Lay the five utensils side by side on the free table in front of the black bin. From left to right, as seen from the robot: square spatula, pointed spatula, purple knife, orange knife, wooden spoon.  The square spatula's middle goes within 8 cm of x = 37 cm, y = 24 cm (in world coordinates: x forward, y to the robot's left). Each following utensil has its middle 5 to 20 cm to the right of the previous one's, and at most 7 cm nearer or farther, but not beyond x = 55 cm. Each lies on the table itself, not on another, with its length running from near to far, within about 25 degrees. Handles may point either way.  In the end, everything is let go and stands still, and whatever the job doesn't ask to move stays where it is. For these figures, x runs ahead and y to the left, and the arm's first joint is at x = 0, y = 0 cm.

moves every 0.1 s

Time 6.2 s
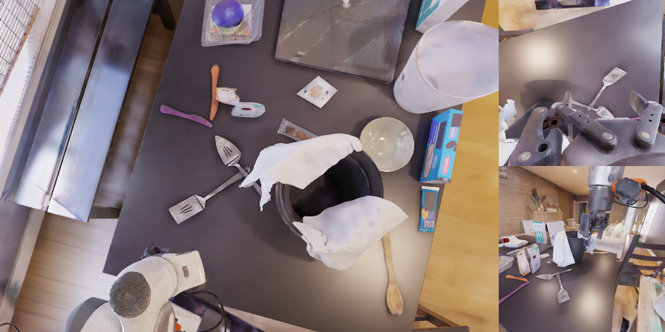C584 R462778223512599505413508549088e440687103

R502511508500502500460
R503523516500503500460
R506542530501507501460
R509558540501511501471
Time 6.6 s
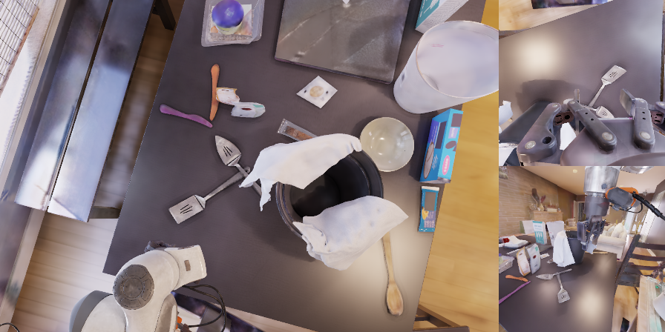C584 R462784227511599506415506552060e442686109

R512569547501514501481
R513574550500515502491
R512574553501516503500
R510572556501517503500
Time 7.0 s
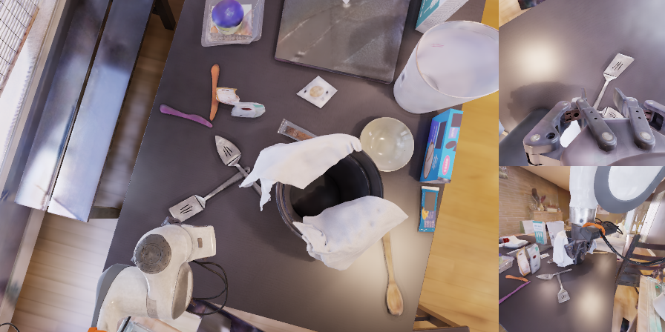C584 R466805239511599505423505564045e449683131

R509571558502517503500
R508572558502517504500
R507571557502516504500
R508571555502515504500
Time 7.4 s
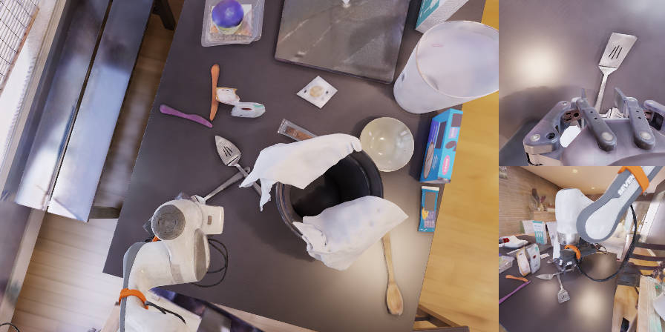C584 R469825253510599505434503575045e463688156

R508561546502512503500
R506552537502510502500
R503533525501506501500
R501516517501504500500
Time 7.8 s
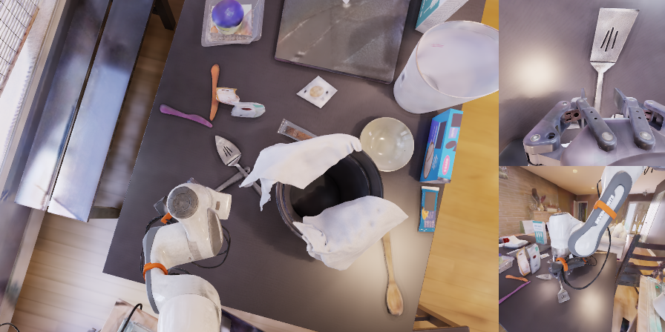C584 R470841262507600504440501580045e472697171

R501503511
R502497507502501498500
R503496504502501498500
R503497502
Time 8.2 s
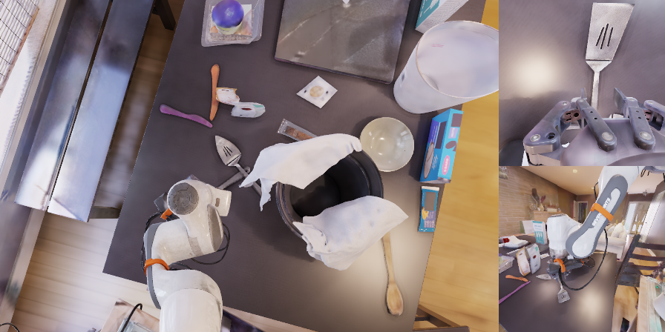C584 R470841264507600505441500581045e472699173

R502497501
R502498501
R501498500
R501498499
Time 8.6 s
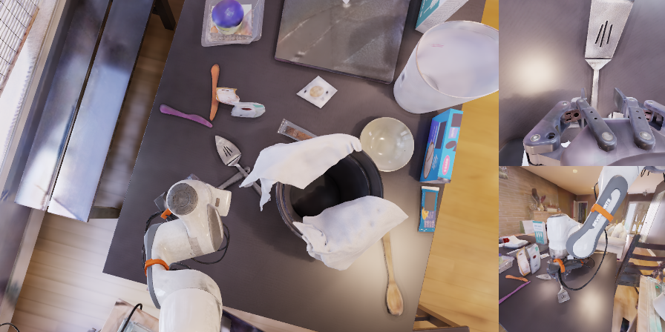C584 R471841264508600506442500581045e472699173

R500498499
R500498498
R500499498
R500499498
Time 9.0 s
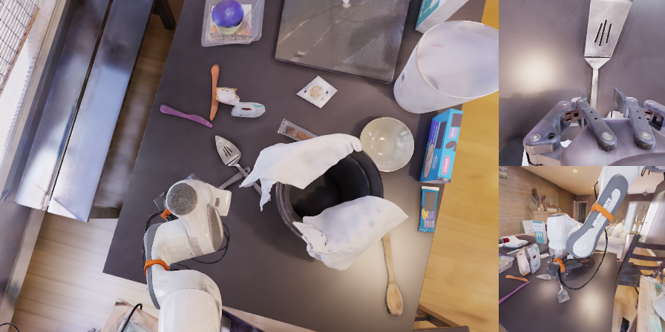C584 R471841265508599506442500581045e472698173

R500500497
R500500497
R500500497
R500500498
hold
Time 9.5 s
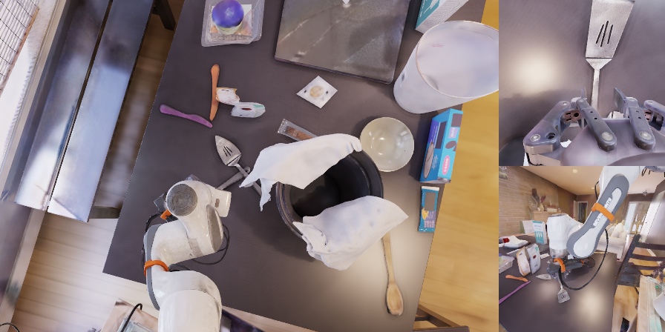C584 R471841264508599506442500581045e472698173

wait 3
R500512504
R500523507
R501535508
R500544508
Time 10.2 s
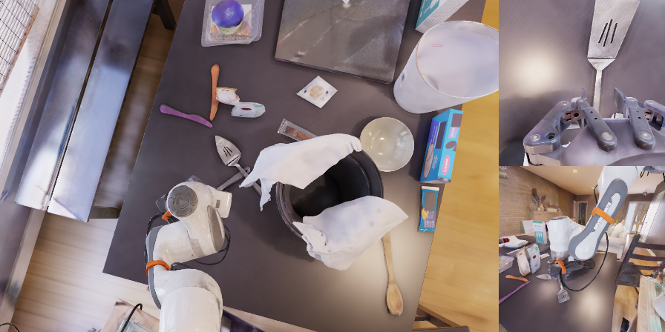C584 R471844264509599506442500581045e472700175

R500542510
R500537511
R500528512
R500522512
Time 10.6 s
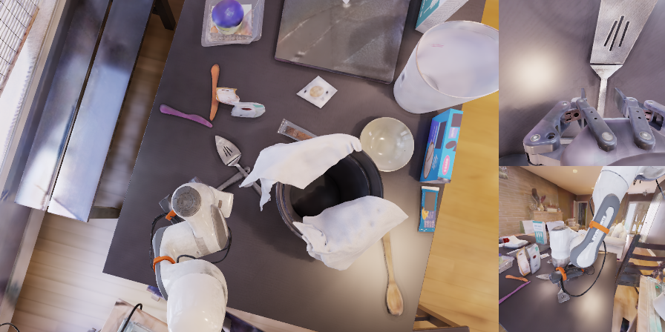C584 R472853264508599506442500581045e473704180

R500516511
R500513510
R500511509
R500510509
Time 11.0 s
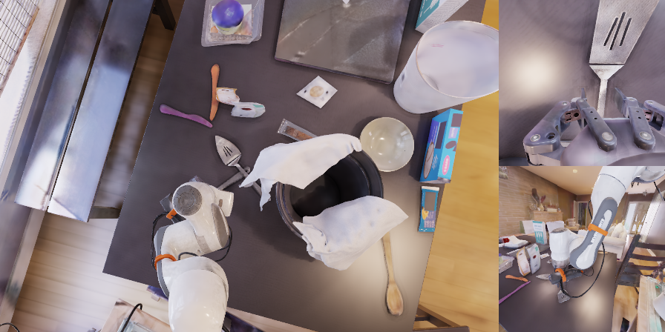C584 R472855264508599506442500581045e474706182

R499510508
R499509508
R499509508
R499509508
R500509507
R500508506
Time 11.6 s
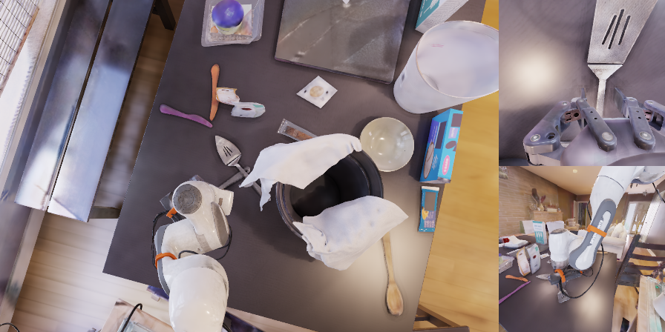C584 R472856265508599506442500581045e474707183

R500506505
R500503503
hold
hold
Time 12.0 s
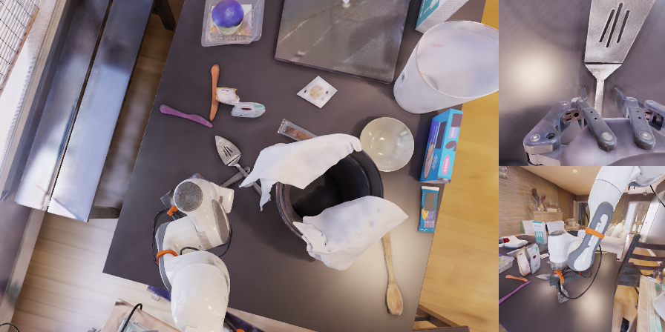C584 R472858267508600506442500581045e474709184

R500498499
R500498498
R500498498
R500498498
R500498498
R500498498
R500498498
R500498498
R500498498500500500460
R500498498500500500460
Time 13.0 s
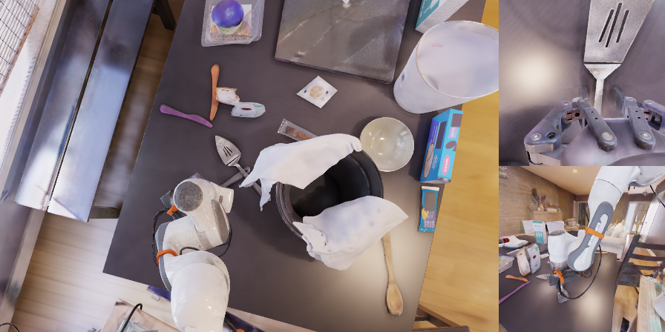C584 R472858267508599506442500581038e474709184

R500498498500500500460
R500498498500500500467
R500499498500500500477
R500499499500500500488
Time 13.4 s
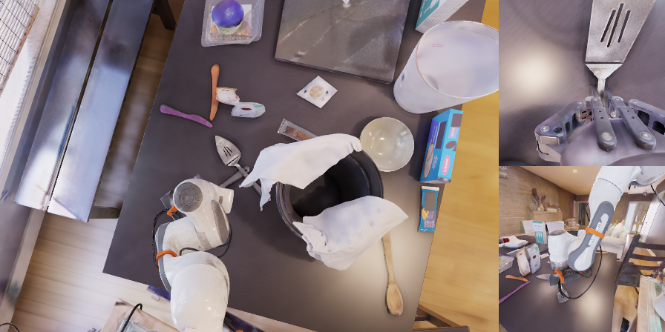C584 R472857266508599506442500581012e474708184

R500500500500500500488
R500500500500500500488
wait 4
R499498499
R497496498
R491496494
R485496490
R479497486
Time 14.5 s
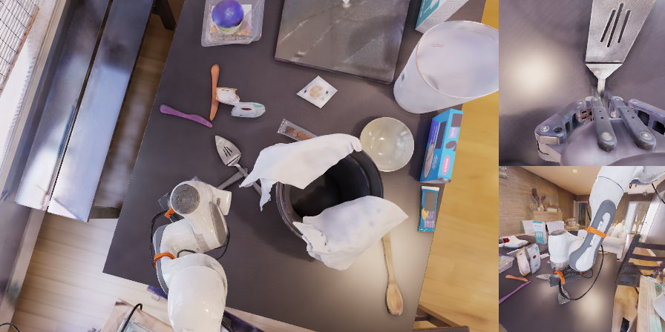C584 R469857265508599506442500581012e473707183

R476497483
R476494482
R478491482
R484490486
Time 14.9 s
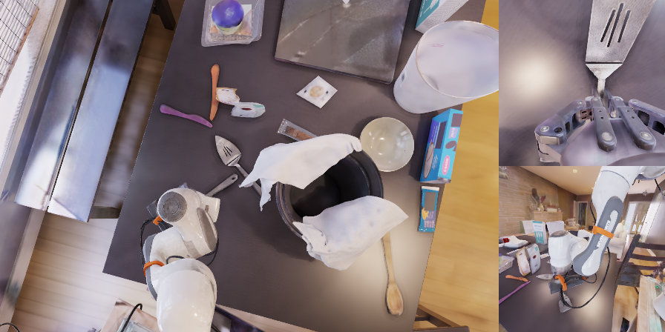C584 R462856260508600506442500581012e470705182

R485481487
R485473487
R488476490
R492483492
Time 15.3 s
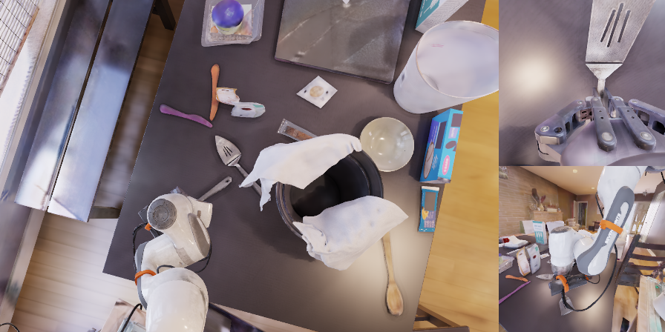C584 R458850257508599508441499581012e467700177

R496491493
R498497495
R498499497
R498499498
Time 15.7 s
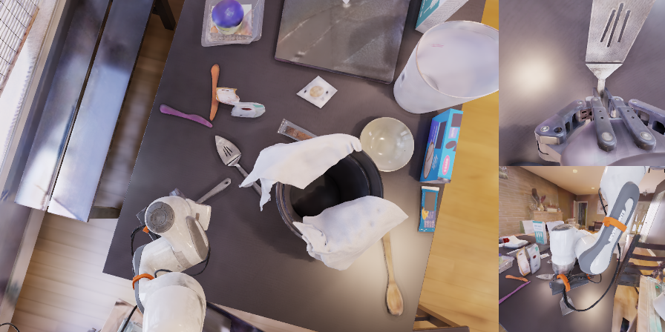C584 R458849256508599508441499581012e466699175

R498499499
hold
hold
R502499501
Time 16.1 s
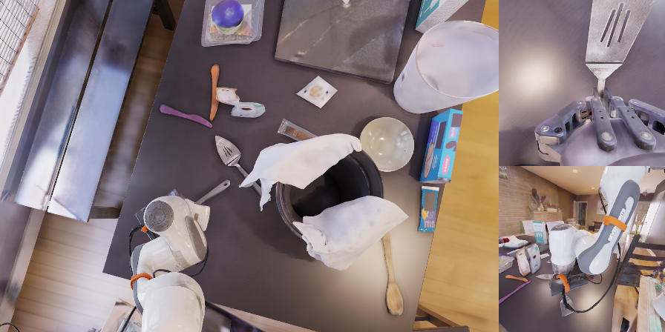C584 R457849255508599506442500582012e466699175

R502499502
R501500502
R500500502
hold
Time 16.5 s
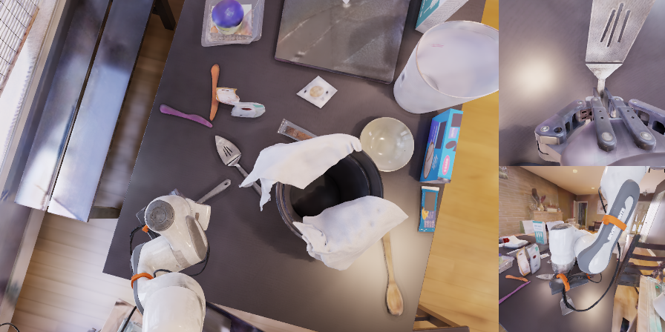C584 R457849255508599506442500581012e466699175

hold
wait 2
R490501497500492500490
R480501494500484500490
R471502490500475500490
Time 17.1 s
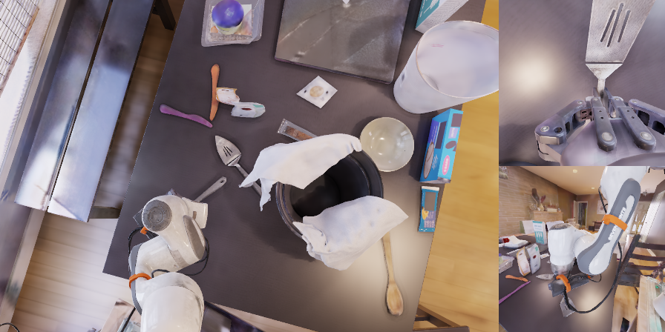C584 R454848255507600506434500576012e466698175

R467503487500469500490
R467505486501467500490
R469507487502468500490
R473510489503477500490
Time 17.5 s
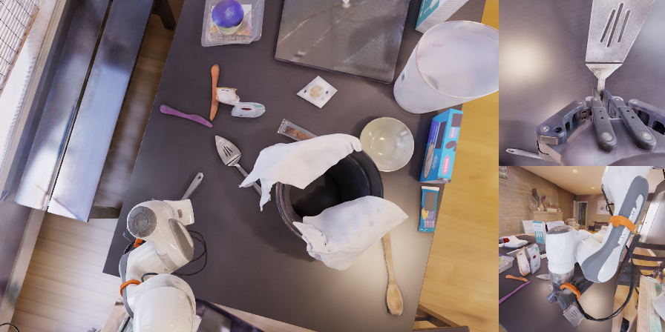C584 R444849252506600507415502552012e465698175

R477514490503485501490
R482517493502491501490
R487519496502495502490
R492518499502498502490
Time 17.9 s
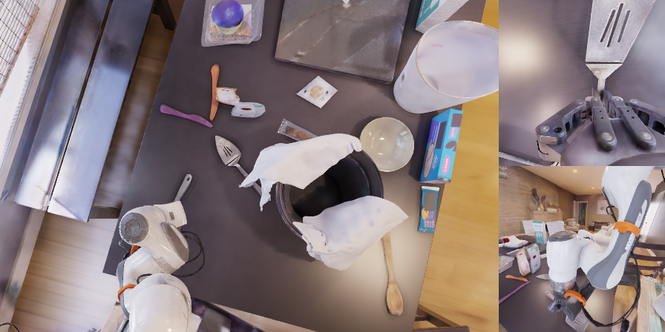C584 R440852249506600507410502543012e464699176

R496517502503499502490
R497515503503500501490
R496513504503500501490
R495510504503501501534
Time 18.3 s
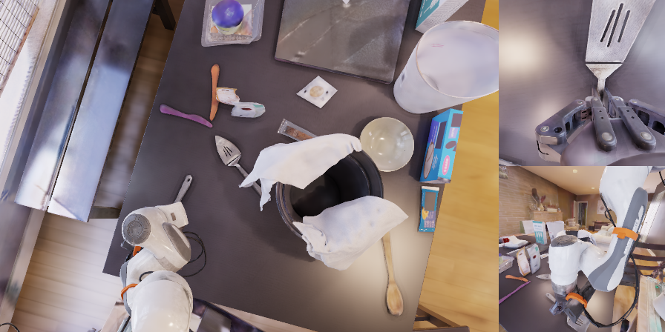C584 R440855248505600507409502542012e464701178

R495507505503501501534
R495506505503501501533
R496506504503501501523
R496506503502501501514
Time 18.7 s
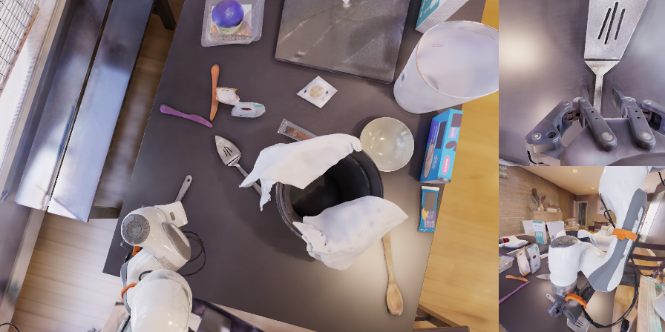C584 R439856249505600508409502542043e463701179

R497506502
R497505501
R498503501
hold
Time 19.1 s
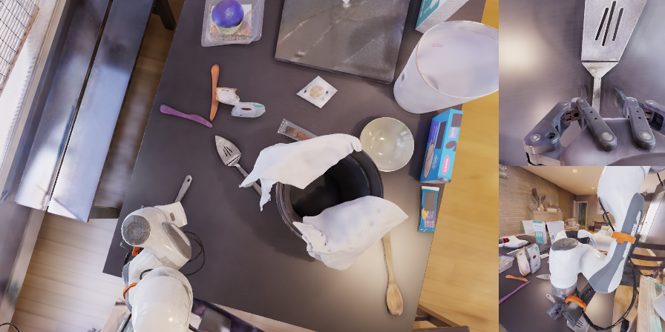C584 R439857249505600509410500543045e463702180

hold
hold
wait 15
R501486499500501501500
R501474500499501501500
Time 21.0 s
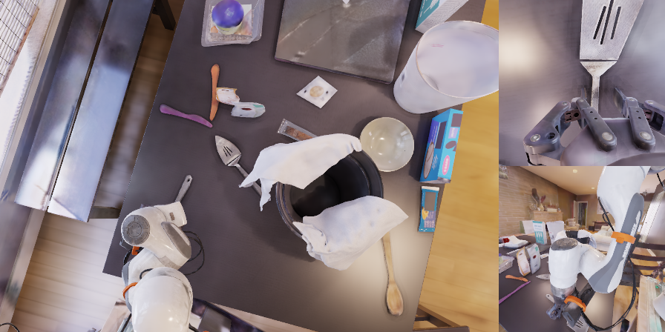C584 R438856250504599509410500543045e463702179

R502464502495505503500
R505459503490508504500
R508459516486513508500
R509462530483517511500
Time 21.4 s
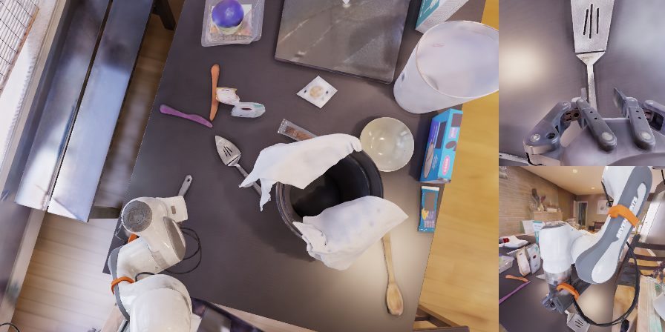C584 R439845253500600500415500553045e466698174

R509472548483522514500
R508483560483526517500
R505497568486529519500
R503508572488532519500
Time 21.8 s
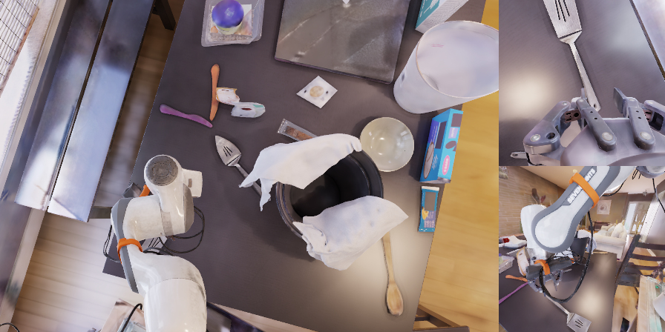C584 R444835268487599489433499574045e471703178

R503514574490535517500
R504515575492538514500
R504513577494539511500
R505510577496539509500
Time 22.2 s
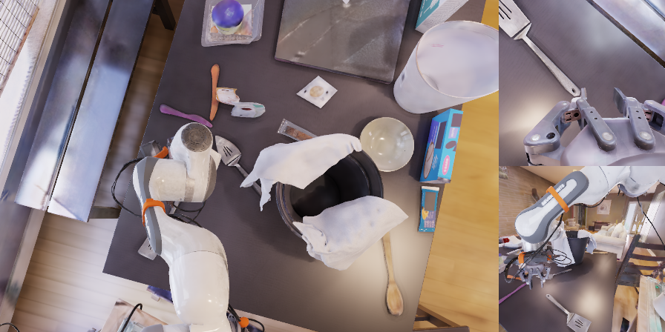C584 R448837289472596493465497593045e476715189

R505509580497539507500
R506508582497539506500
R507510583497537505500
R508512583497535504500
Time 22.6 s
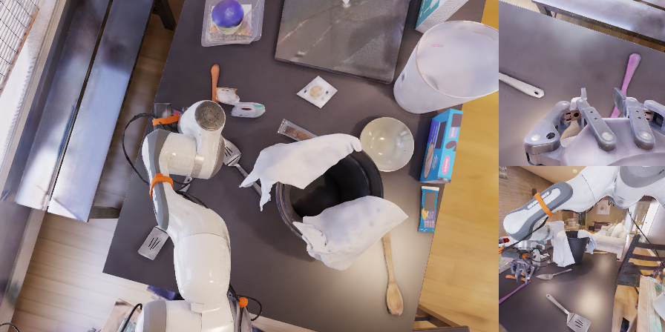C584 R451836311469595504502496600045e475727197

R505518569498527504500
R502523555498521504500
R499523535498513504500
R499519521498508503500
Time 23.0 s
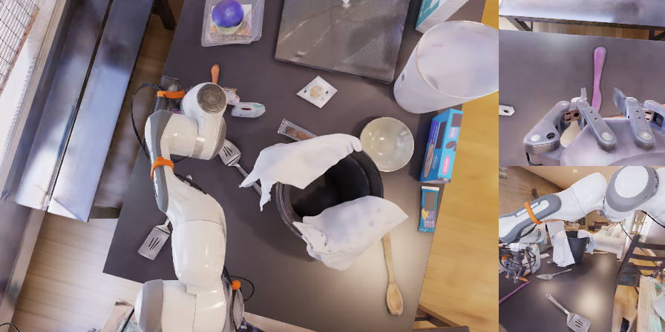C584 R452839326469594510521496598045e471740204

R500513511498504503500
R501509505498503503500
R501507502498502502500
R500508500498502502500
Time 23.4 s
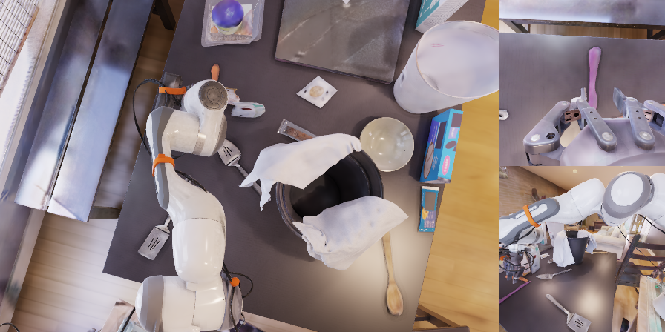C584 R452840328468594511523497597045e470744205

R500508500498502502500
R499507500
R500504500
hold
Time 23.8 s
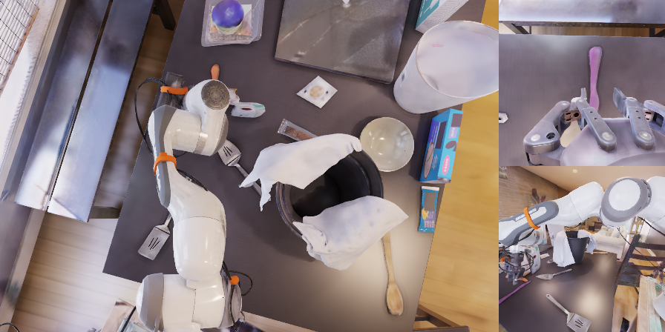C584 R452843328467594510524499597045e470747206

hold
R500498499
R500498499
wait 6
R497510500
R493520501
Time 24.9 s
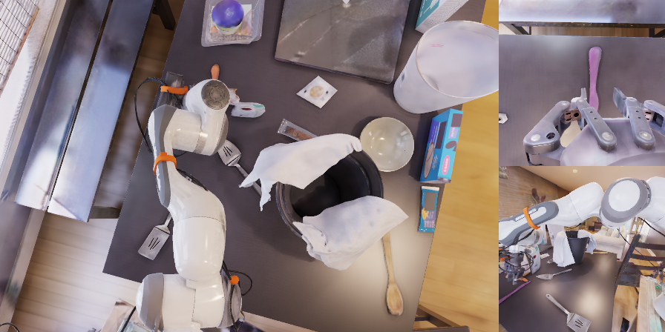C584 R451843328467594509524499597045e470747206

R490531503
R487539505
R489537508
R492531511
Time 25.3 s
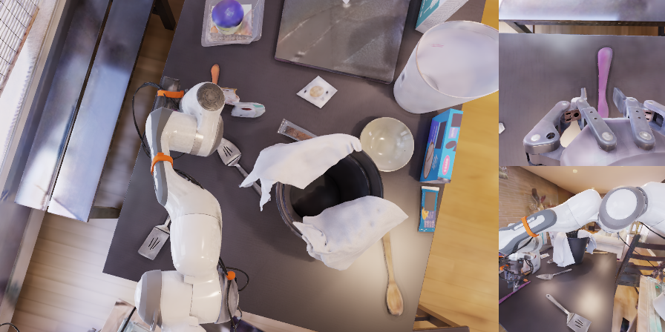C584 R448852326467594506523502597045e468752207

R496523513503502500500
R498516514504502500500
R499511513504502499500
R500509512504501499500
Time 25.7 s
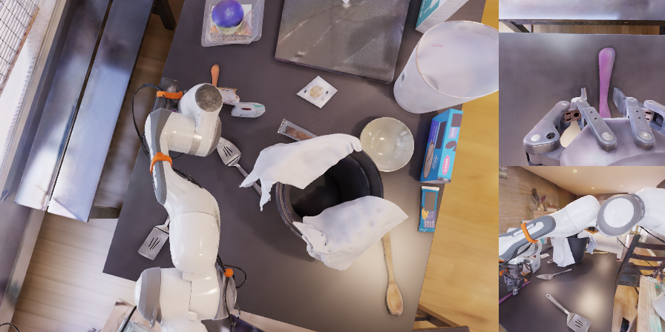C584 R446856327467594507524502597045e467756208

R500508511503501499500
R501507510503501500500
R501507509503501500500
R502507507
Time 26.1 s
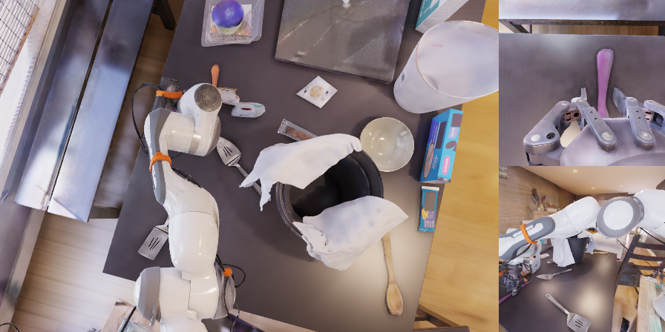C584 R446856328467594507524501597045e466757208

R501506507
R501505507
R501505507
R500504505
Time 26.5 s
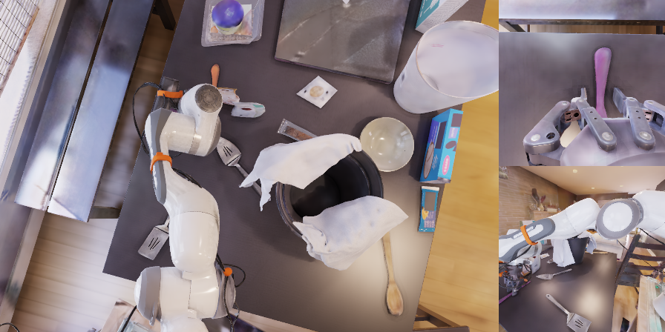C584 R447857329467594509525500597045e466759208

R500502503
hold
hold
hold
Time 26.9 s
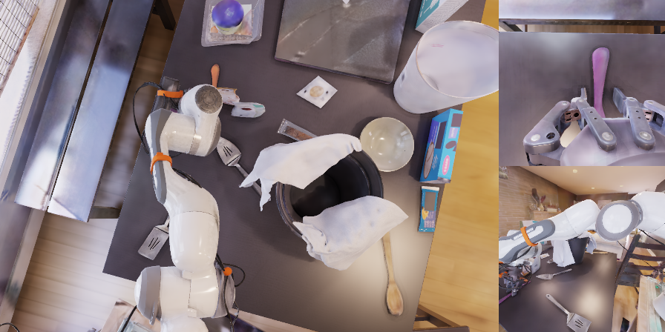C584 R447858329467594510525499597045e466759208

hold
hold
hold
R500500499500499500460
R500500499500499500460
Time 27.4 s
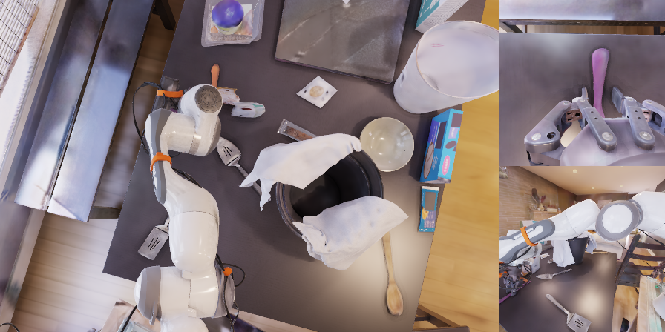C584 R446858330467594510525499597037e466759208

R501500499500499500460
R501500499500499500468
R501500499500500500478
R501500499500500500483
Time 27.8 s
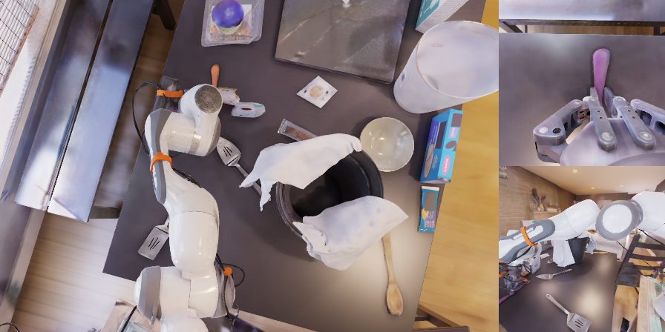C584 R446858330467594510525498597017e466759208

R501500499500500500483
R501500499500500500483
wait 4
R500490498
R500480497
R502466492
R504454486
R504461485
